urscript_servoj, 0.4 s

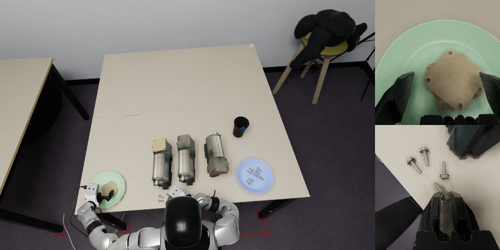R joints -40 -18 51 -30 87 61 -63, 192 58 31, 44 48 -76, 73 -68 -1, 10. L joints -1 72 13 39 -42 11 -56, 263 403 41, 75 -21 -62, -26 -97 2, 81. Camera -86 -8 1174, 52 -2 -85, -7 -100 -2
servoj([-0.6913, -0.3209, 0.8861, -0.5306, 1.5167, 1.0679, -1.1053]) # right
rq_move(223) # right
servoj([-0.0103, 1.2560, 0.2243, 0.6824, -0.7284, 0.1961, -0.9691]) # left
rq_move(3) # left

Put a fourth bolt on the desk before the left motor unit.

servoj([-0.7095, -0.2898, 0.9519, -0.4828, 1.3964, 1.0521, -0.9855]) # right
rq_move(255) # right
rq_move(0) # left
